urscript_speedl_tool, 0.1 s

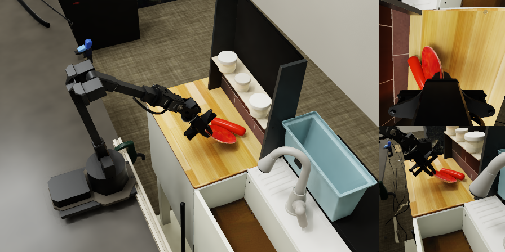R 49 966 909, 49 86 16, -74 50 -45, 5. Camera 1030, 0 72 69, 100 0 0

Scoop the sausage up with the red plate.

speedl(in_tool([-0.003, -0.001, 0.000, 0.00, 0.00, 0.00]), a=5)
rq_move(255)
